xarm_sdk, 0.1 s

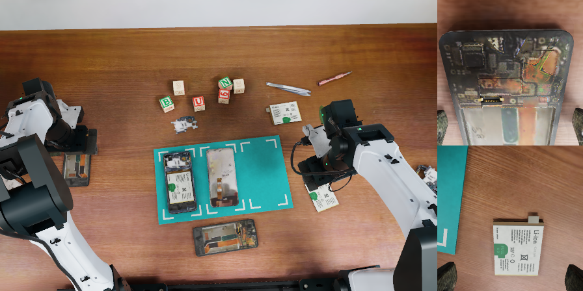R 265 -218 84, 4 1 -100, 32 -95 1, 80. L 367 393 13, -1 -1 -100, 3 -100 0, 91. Camera 37 46 907, 35 -3 -94, -3 -100 1
right.set_servo_cartesian([265.0, -218.4, 83.8, 179.6, -2.5, 18.7])
right.set_gripper_position(733)
left.set_servo_cartesian([366.6, 393.1, 13.3, 179.7, 0.4, 1.5])
left.set_gripper_position(838)

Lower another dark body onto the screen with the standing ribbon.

right.set_servo_cartesian([255.9, -228.0, 63.9, 180.0, 0.1, 19.4])
right.set_gripper_position(741)
left.set_gripper_position(843)
